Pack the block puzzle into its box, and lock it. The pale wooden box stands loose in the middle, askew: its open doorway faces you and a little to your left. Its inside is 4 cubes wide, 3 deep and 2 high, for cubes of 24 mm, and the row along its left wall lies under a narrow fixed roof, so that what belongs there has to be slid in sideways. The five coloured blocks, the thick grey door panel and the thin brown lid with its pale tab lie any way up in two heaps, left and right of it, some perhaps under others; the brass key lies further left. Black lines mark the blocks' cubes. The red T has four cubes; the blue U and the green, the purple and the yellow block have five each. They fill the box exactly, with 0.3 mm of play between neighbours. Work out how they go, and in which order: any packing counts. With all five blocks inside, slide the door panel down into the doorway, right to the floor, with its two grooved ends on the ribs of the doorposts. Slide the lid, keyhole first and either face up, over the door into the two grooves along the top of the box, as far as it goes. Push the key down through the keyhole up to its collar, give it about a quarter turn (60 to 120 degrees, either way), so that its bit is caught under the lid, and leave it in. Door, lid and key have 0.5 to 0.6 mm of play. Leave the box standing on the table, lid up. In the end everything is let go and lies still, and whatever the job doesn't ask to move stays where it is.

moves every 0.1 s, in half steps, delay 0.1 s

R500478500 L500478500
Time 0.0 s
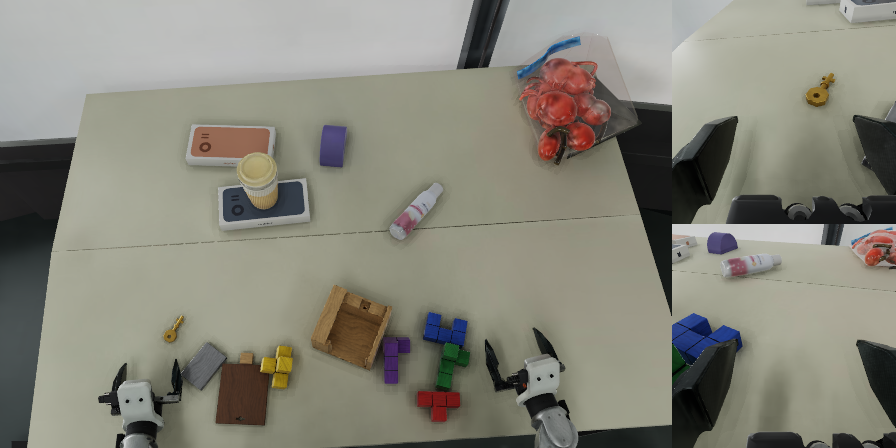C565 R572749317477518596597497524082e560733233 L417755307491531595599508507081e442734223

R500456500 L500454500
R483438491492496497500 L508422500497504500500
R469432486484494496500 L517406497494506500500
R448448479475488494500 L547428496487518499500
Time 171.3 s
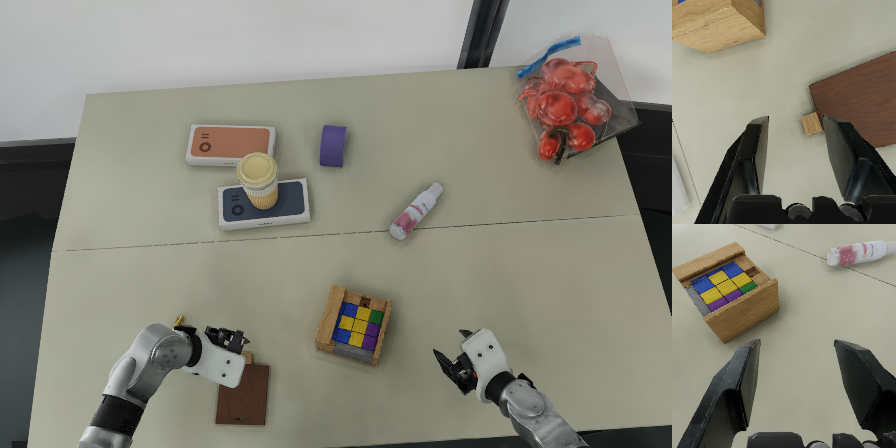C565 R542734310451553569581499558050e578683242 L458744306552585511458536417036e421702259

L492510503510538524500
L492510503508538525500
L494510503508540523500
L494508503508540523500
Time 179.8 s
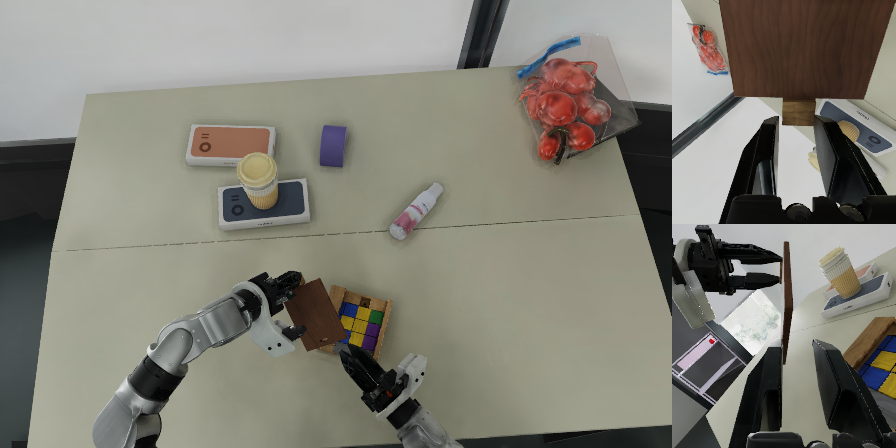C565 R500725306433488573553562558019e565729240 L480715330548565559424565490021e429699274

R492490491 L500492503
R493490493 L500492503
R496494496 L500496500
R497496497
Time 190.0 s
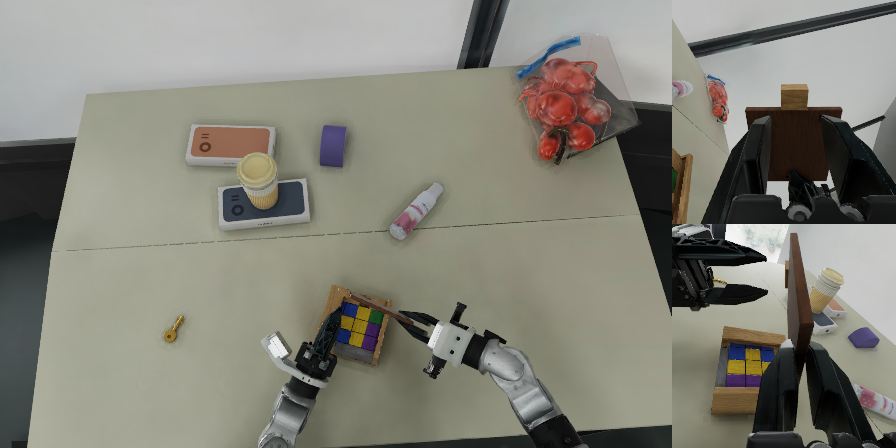C565 R521720317415518550541464584006e577706251 L499717320543464583500408461032e451741246

L507498516
L507498516
L507496516
L506496517
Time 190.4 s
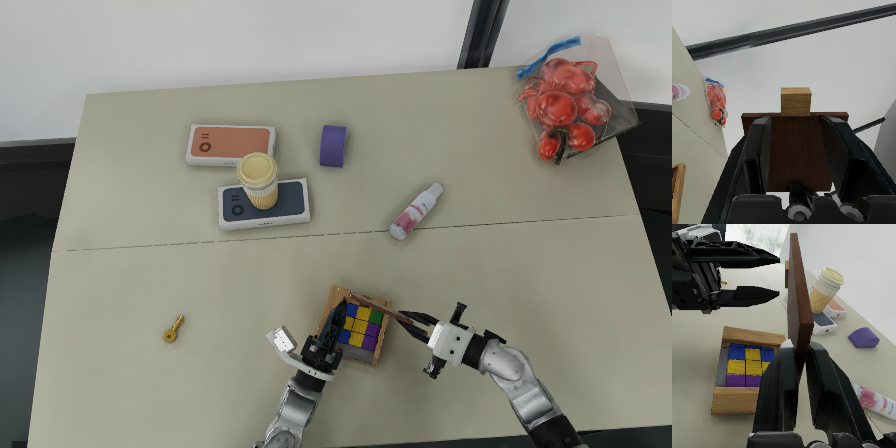C565 R521720317415518550541464584006e577706251 L500716322543464583500408460032e453741249

L506496517
L506496517
L503498511499500499476
L501500507499500499476
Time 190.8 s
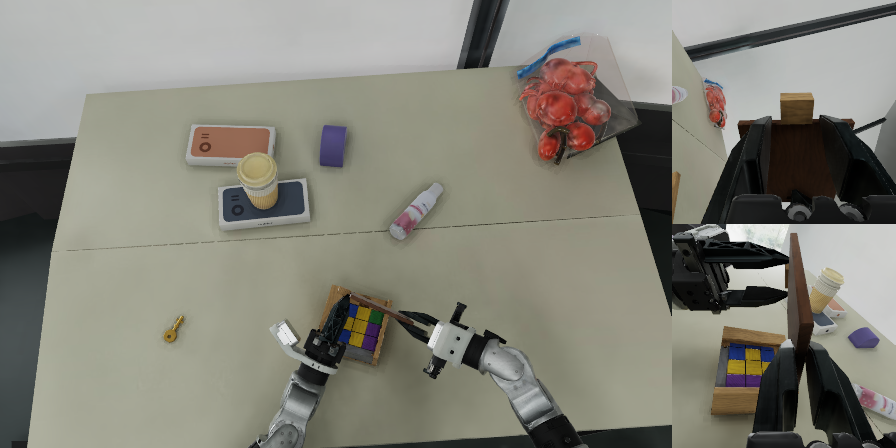C565 R521720317415518550541464584006e577706251 L501715324542464583501408460021e454741251

L500500503500500500487
L500500503500500500488
L500500503500500500488
hold
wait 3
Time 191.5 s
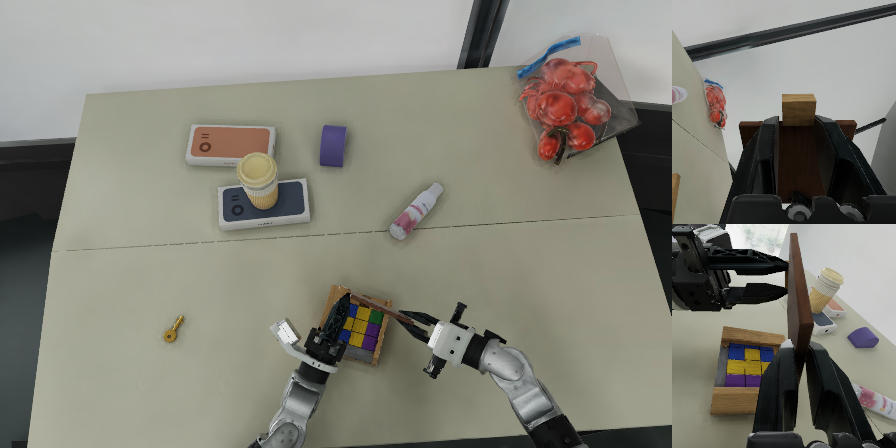C565 R521720317415518550542464584006e577706251 L501715325543464583500408460021e455741251

hold
R499500499500500500514
R499500499500500500512
R499500499500500500509
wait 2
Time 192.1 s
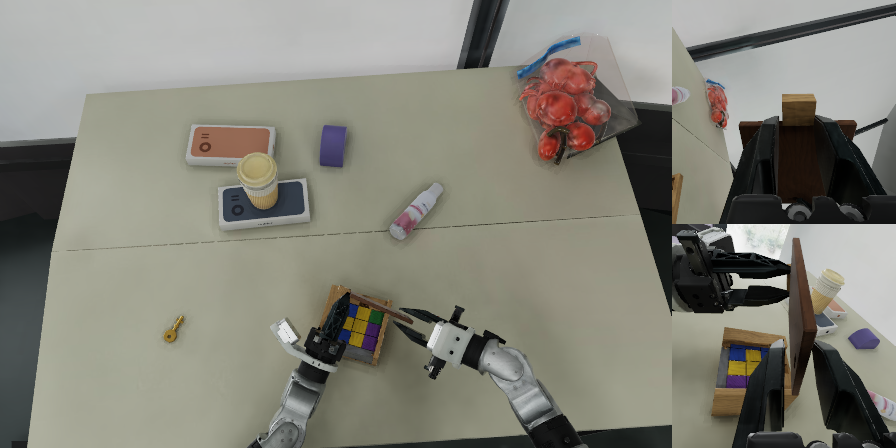C565 R521719317415518550541464584017e578705250 L501716325542465584501408461021e455741251

hold
R520498489
R540494478
R555494473493498499500
R558494479490496499500
R527516507480494494500 L496496493503504514490
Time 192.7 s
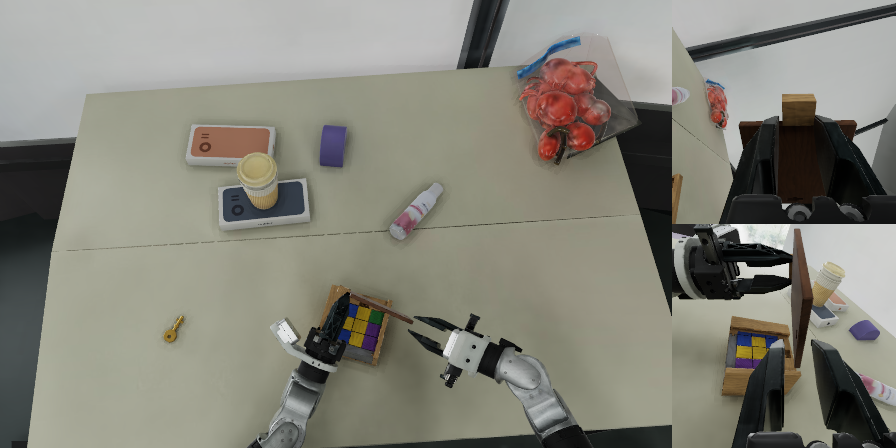C565 R529720312415521548540467586017e578703249 L501716325542465583501408461021e453740251

R494538534473494493500 L492494486506506528490
R483542537475496491500 L494494486504506527490
R484564535468496487500 L494492486506506528490
R480566539465494484500 L490496484505506531490
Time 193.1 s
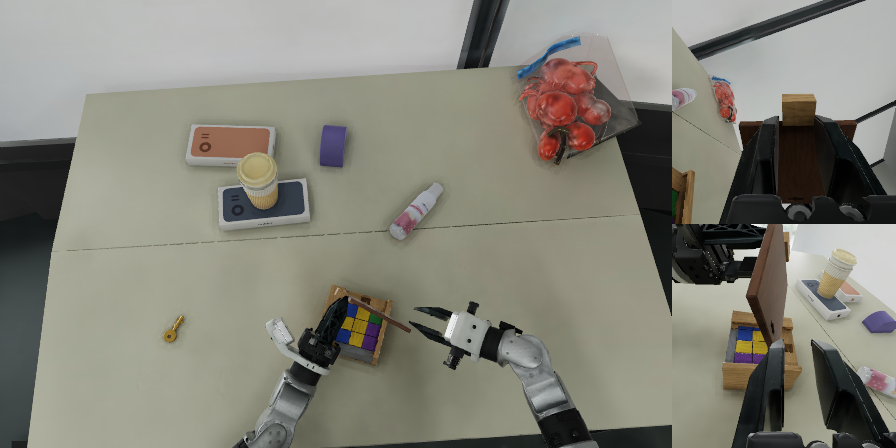C565 R526724318413529541535477591017e576705255 L500714323551469581512410458021e448738252

R483556534470494487500 L489498489506504528490
R487562532469496486500 L490494487507504527490
R481566538466494486500 L486496486507504533490
R483552537473494487500 L486496489506504528490
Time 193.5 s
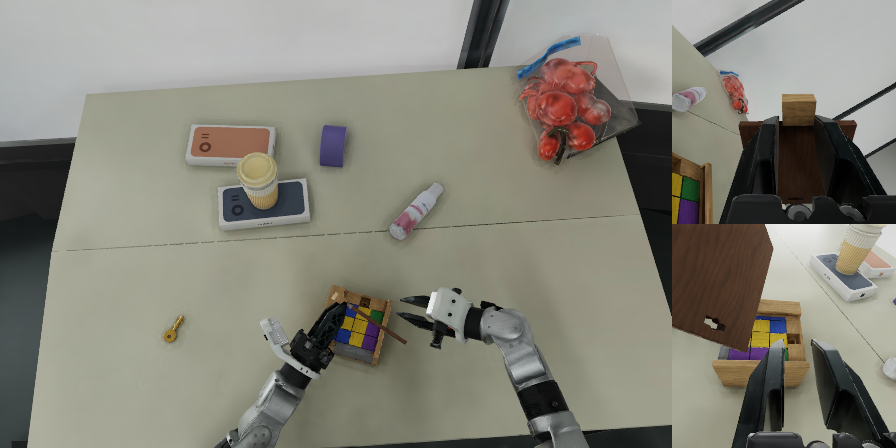C565 R521731325413539530529491595017e570708265 L499713320559476577527416453021e441735252

R498568521480498489489 L487496487507504530490
R504580510487500490489 L485496487507504535490
R503556506494500494500 L480496483508506542490
R506530503 L480494483508506542490
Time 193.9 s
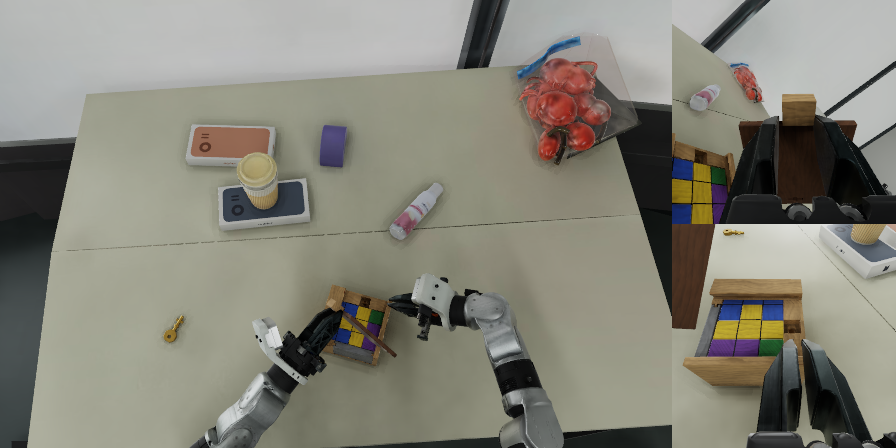C565 R520742329415545526529499596003e564711271 L497713316567487573542426448021e433729252

R504510499 L480496483508506542490
R499508496 L482496484510506541490
R499506496 L480500486510506541490
R497506497 L479502487510506541490
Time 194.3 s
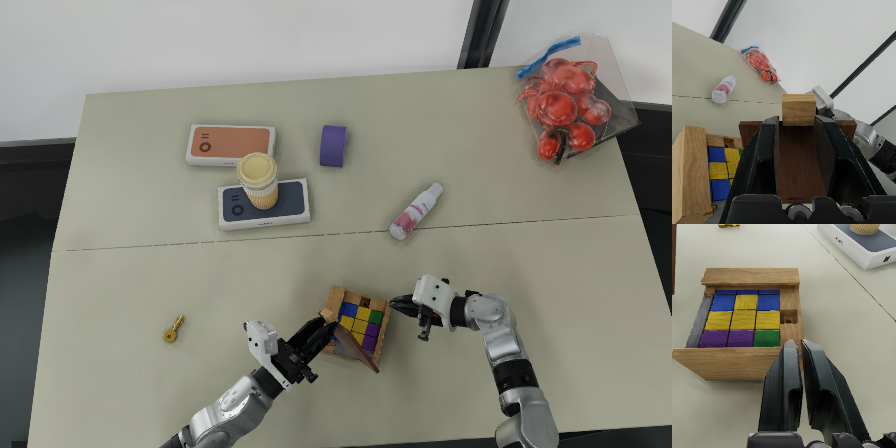C565 R520743329415545527529499596003e563712272 L495713312573501569556442441021e425719253

R499504499 L477504486510506544490
L477504486510506544490
L477504489510506544490e480452491
L477504489511504542490e486454491
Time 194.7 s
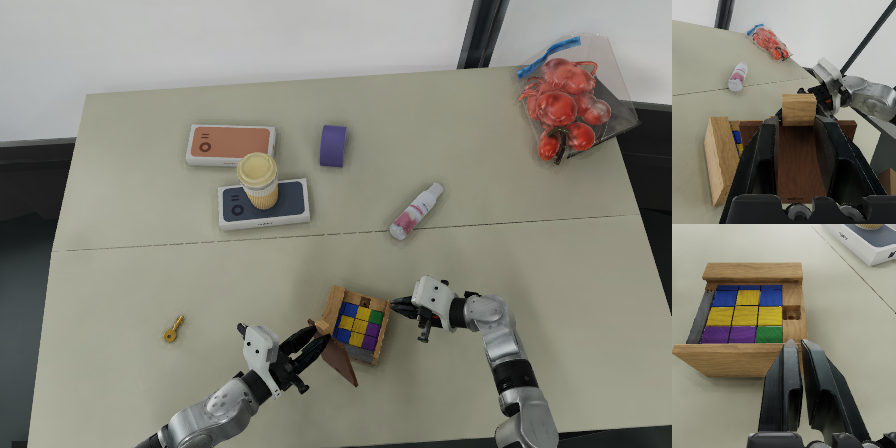C565 R520744328415546526528499596003e563712272 L493715308575519564566464434021e420708252

L476506490511506542490
L475508489512506544490
L479508490513510541490
L482506490514514540490
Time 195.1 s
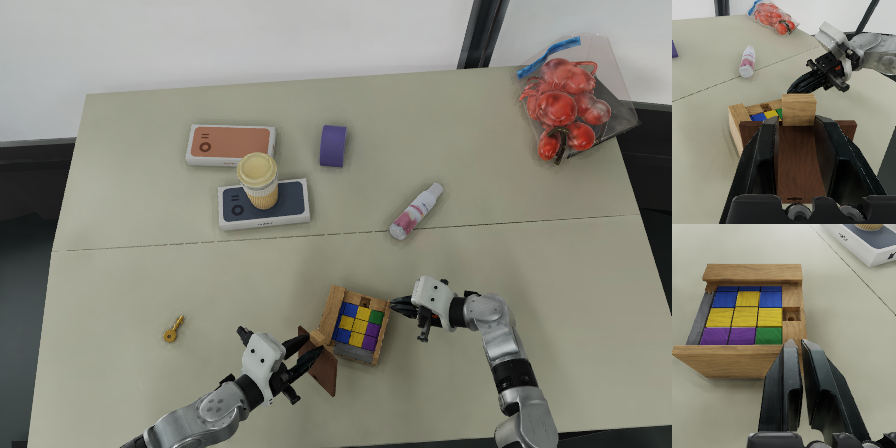C565 R520744328415546526528499596003e563712272 L490717304573533560567484428021e418700251

L484506493515518535490
L486504494520520534490
L487504496520524531490
L487506499518526533490
